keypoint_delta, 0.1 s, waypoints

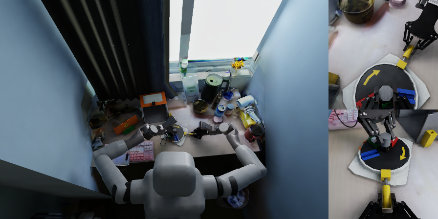R 184 1316 539, -82 57 9, 11 0 99, 16. L 48 1273 552, 64 70 32, 46 -1 -89, 26. Camera 1335, -2 87 50, 100 2 0

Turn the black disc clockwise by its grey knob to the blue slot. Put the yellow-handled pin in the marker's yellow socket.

R499499500503501517499501486 L487501544495501423538500413
